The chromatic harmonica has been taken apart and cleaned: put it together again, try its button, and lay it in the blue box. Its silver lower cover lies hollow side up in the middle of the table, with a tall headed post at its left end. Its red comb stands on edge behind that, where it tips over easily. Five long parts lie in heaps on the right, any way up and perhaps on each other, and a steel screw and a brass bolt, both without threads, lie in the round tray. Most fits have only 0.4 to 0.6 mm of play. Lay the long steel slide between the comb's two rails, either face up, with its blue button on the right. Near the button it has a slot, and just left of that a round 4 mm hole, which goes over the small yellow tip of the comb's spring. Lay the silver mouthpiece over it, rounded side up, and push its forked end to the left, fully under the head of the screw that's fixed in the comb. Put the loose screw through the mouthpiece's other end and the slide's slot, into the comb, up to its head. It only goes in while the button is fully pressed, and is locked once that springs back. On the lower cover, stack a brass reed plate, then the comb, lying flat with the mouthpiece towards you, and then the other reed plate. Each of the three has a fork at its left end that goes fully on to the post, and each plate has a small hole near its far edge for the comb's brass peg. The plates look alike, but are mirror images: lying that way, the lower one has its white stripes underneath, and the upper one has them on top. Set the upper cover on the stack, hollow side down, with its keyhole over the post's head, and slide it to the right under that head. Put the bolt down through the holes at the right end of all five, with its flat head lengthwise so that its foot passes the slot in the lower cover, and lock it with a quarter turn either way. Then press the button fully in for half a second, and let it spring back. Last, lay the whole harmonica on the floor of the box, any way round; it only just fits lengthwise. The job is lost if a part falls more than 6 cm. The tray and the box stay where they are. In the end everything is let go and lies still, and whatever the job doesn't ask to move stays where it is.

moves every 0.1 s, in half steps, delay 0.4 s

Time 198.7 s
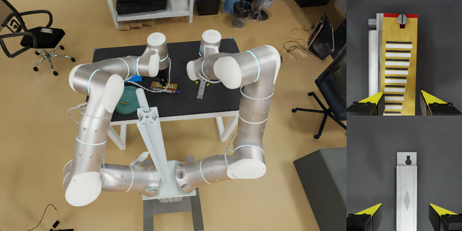C561 R547744447500600501597500474060e556604351 L482748448507600500521498598042e431621352

L494502500
L496504500500500502490
L498504498
L498504498500500504490
L498502500
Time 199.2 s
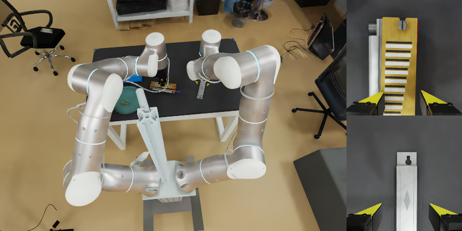C561 R547744447500600501597500474060e556604351 L481748449507600501521498598042e430621352

L500502500502500504490
hold
L500502500
L500502500500498502490
hold
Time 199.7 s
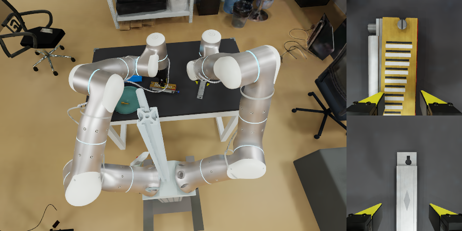C561 R547744447500600501597500474060e556604351 L480749449506600500521499598042e431621352

hold
hold
hold
R500520500 L500502500502500502490
R500538500 L498504500
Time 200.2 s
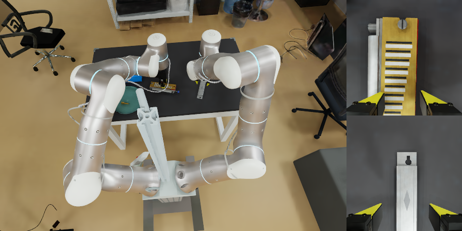C561 R547744447500600501597500474060e556604351 L480749449504600501520498598042e432622352

R500550496 L498504500500500504490
R498552494 L498504500500500506490
R496542496 L500504500502500504517
R496534496 L500502500502500502517
R496522498 L498472500500500500515
R496516500 L498442500
R496510500498498500460 L484424505505500488500
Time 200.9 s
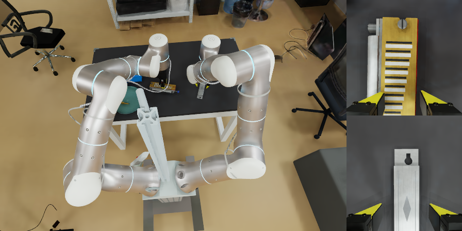C561 R547753448500600501597501474060e554608356 L480750449501600501520498598042e433622351

R496506500498498500460 L468422504511500479500
R496500504500500500460 L464450492505498482500
R496498504502500500463 L453468483501498486500
R496498504502500500463 L447472485503500484500
R496500502500500500463 L429470481503498482500
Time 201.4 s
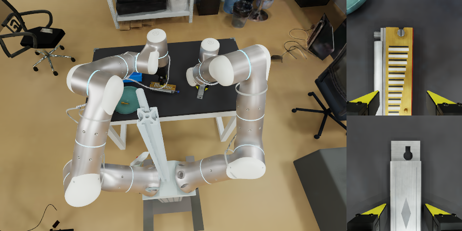C561 R547757447500600500597500474043e553610358 L478740449505600504521495598057e430617348

L449480487501496488500
L451482487501496490500
L443482484503500488500
L427478483503498486500
L447486487501496490500
